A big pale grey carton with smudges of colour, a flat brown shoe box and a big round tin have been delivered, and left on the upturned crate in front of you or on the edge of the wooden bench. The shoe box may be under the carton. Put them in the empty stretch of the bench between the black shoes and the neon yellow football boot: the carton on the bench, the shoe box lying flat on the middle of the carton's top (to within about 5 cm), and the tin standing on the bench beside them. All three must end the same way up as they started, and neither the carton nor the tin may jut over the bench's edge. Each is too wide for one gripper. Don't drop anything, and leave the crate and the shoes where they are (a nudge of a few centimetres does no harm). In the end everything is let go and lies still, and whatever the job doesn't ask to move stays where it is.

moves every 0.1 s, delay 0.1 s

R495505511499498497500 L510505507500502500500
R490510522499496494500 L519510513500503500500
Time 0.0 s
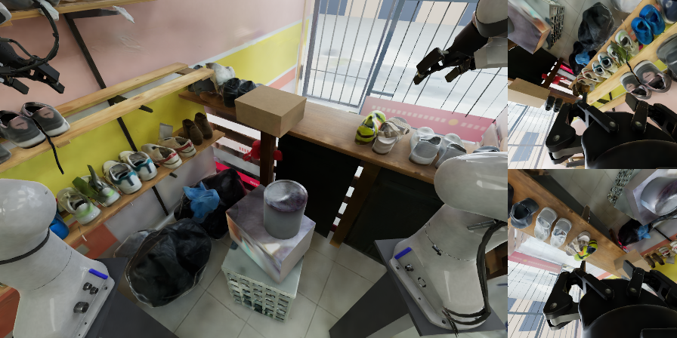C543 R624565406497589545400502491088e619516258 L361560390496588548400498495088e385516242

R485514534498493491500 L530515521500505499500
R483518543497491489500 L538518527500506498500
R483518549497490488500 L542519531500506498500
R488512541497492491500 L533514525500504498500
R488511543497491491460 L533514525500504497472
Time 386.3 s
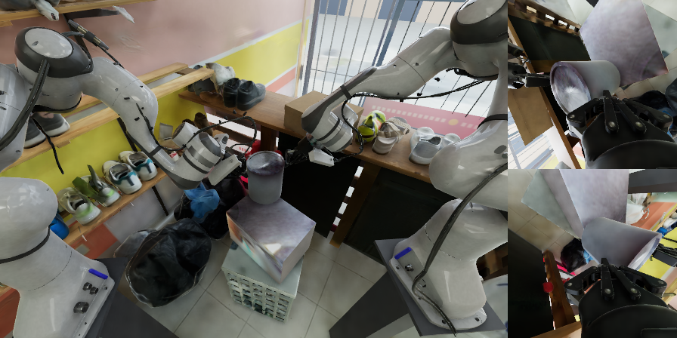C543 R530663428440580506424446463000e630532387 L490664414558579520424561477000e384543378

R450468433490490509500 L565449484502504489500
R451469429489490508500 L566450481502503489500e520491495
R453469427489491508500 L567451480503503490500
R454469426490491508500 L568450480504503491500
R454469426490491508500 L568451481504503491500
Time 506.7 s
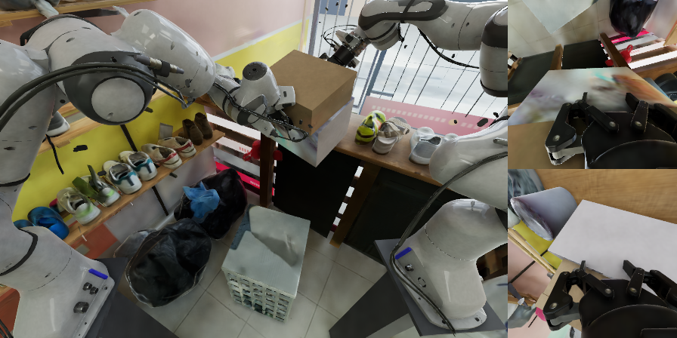C543 R568599489436575484567544441089e647539385 L526623451530581551430482569088e437528340

L505493503502501498500
L505493503502501498500
R509496506 L505493503502501498500
R517492510 L505493503502501498500
R530487504 L505494502
R539484496 L504495502
R538485490 L503497500
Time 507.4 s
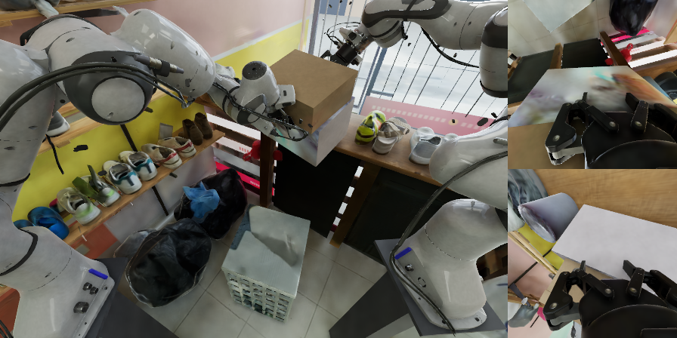C543 R571597492436576486566545440089e647539386 L527622451530580552430481569088e437528340

R540483480 L503499499
R539482473500497499500 L502501497
R539482465500496499500 L502502497
R529487467500496498500 L502502497
R527489462499496498500 L502502497
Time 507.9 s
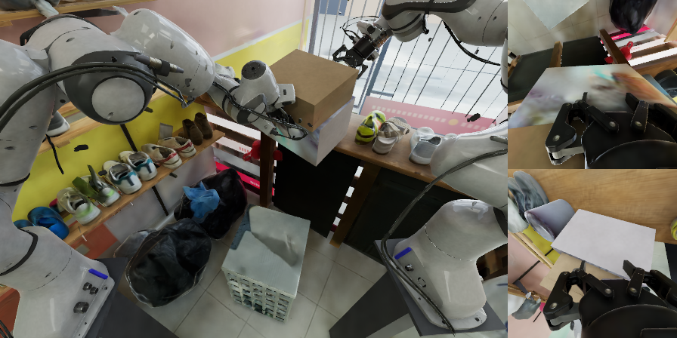C543 R587591489435575487565546439089e656536380 L527621452531579553431481569088e436528341

R526491457499496498500 L502502497
R528490451499496499500 L502502497
R524493458499497499500 L502502497
R524494455e511465460 L502502497
R522496452e509463457 L502502497
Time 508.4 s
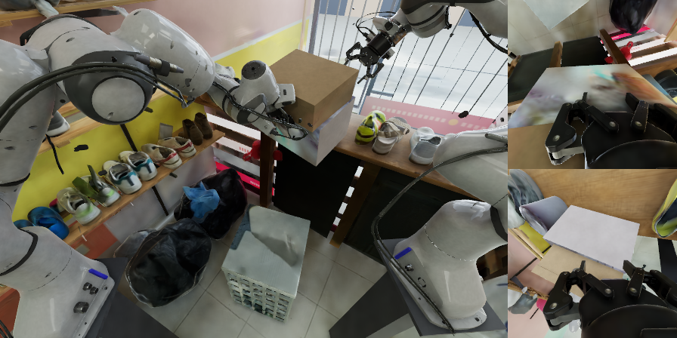C543 R596587479435575486565546440089e663530370 L527621452531579553431481569088e436528341

R522497450 L502501497
R519498457 L502501497
R516500460 L502501497
R511502464 L502501497
R508503467 L502501497
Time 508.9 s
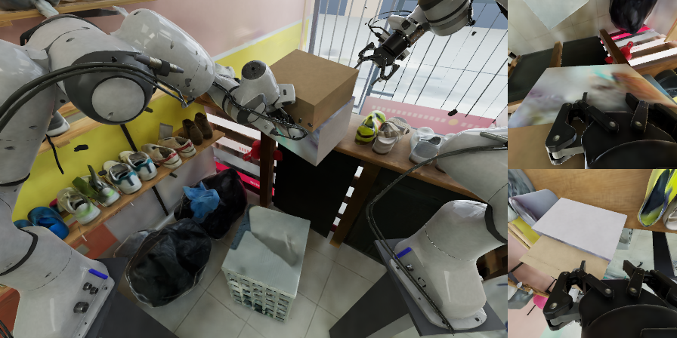C543 R603585466436575485566545440089e668522358 L527621452531579553431481569088e436528341

R507503471 L502501497
R506503475 L501501497
R505503479 L501501497
R504502481 L502501497
R503502483 L502501497
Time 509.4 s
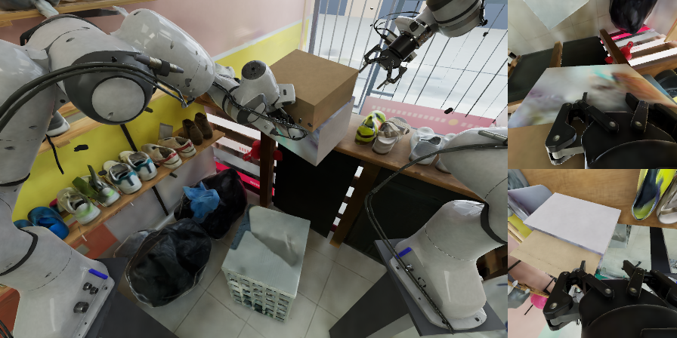C543 R606585459436575485567544440089e669519351 L527621452531579553431481569088e436528341

R503502483 L502501497
R504502483 L502501497
R503502486 L502501497
R502502489 L502501497
R501502491 L502501497
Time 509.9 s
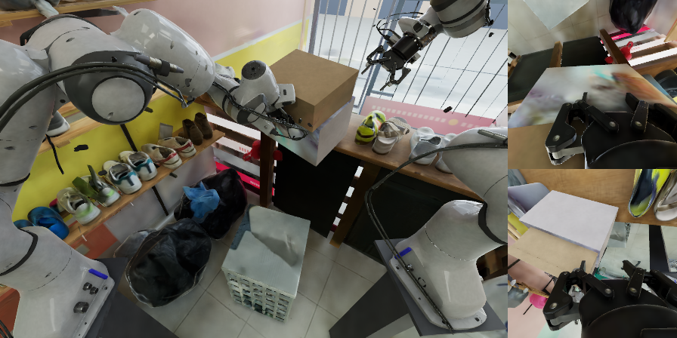C543 R607585455436575485567544440089e670517348 L527621452531579553431481569088e436528341

R500502493 L502501497
R500502493 L501501497
R501502494 L502501497
R501502496 L502501497
R501501498 L501501497
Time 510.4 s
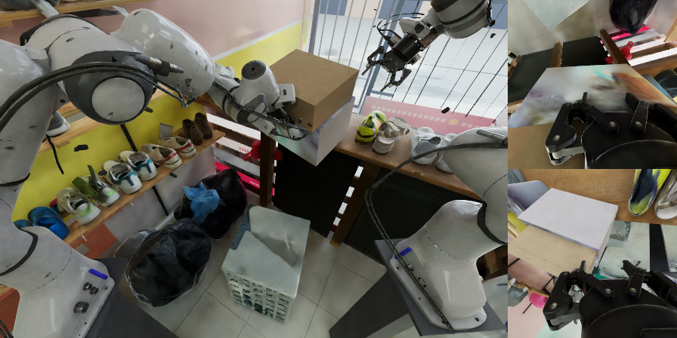C543 R607585453436575485567545441089e669516346 L527621452531579553431481569088e436528341

L502501497
L502501497
L502501497
L502501497
L502501497
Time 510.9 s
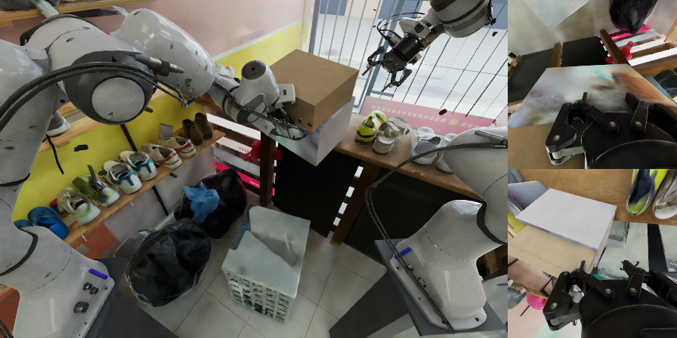C543 R607585453437576485568544441089e667514346 L527621452531579553431481569088e436528341

L502501497
R499499502 L501501497
R499499502 L502501497
R499499502 L502501497
R501501489 L503498500
R504503477 L505496504499501499500
R504503477 L509492508499502498500
R504502482 L512489513499502497500
R501501489 L514488517499503495500
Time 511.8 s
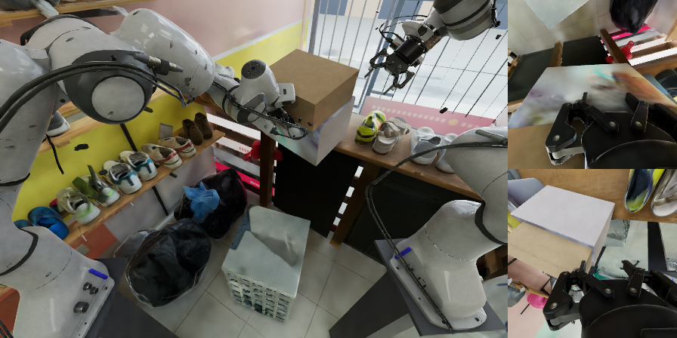C543 R608586449436575484567544441089e668514343 L528620453532579553431482570088e436528342

R498500493 L515489519500503494500
R497499495 L515492522502503493500
R498498496e504502495 L515495524504503492500
R500498497e505502495 L514500525505503491500
R502499498 L513504526506502492500
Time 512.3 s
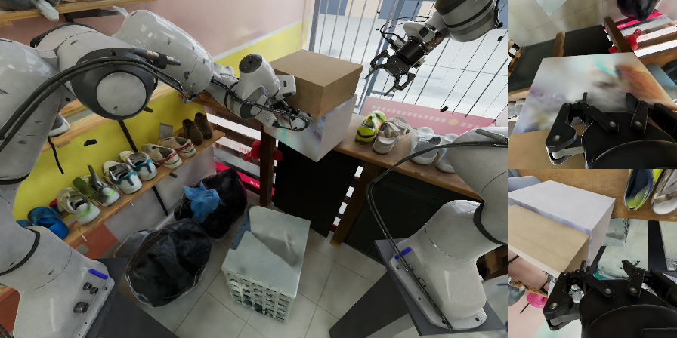C543 R608586447436575484567545441089e669513341 L533614459541574553432486572088e434531346

R502501499 L511508528506501493500
R502502500 L511509531506501494500
L514510536507501493500
L517510540507500492500
L514510536506500493500
